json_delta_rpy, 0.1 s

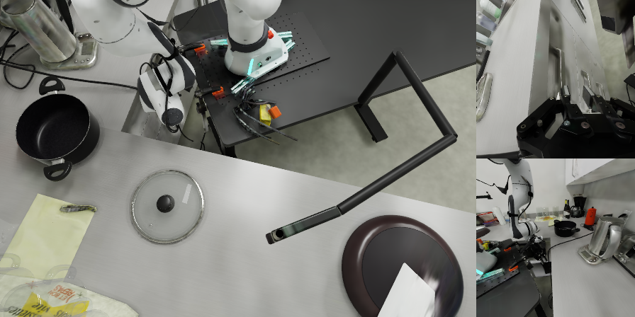R -113 -309 -51, -82 0 -58, 46 61 -64, 30. Camera 639 -290 1005, -30 13 -95, 38 92 0

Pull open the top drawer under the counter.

{"arm": {"position": {"x": -0.7, "y": -0.5, "z": -1.8}, "rotation": {"roll": -0.4, "pitch": 0.3, "yaw": 0.0}}}
